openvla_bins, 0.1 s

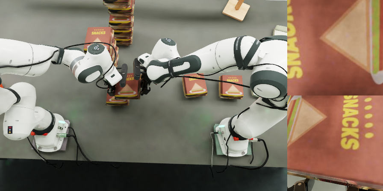R -14 -30 1156, -35 58 73, -7 -80 60, 53. L -158 -32 1170, 12 47 87, -6 88 -47, 60. Camera 1242, 0 -33 -94

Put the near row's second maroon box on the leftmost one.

118 129 131 128 128 128 152 118 129 131 128 128 130 172
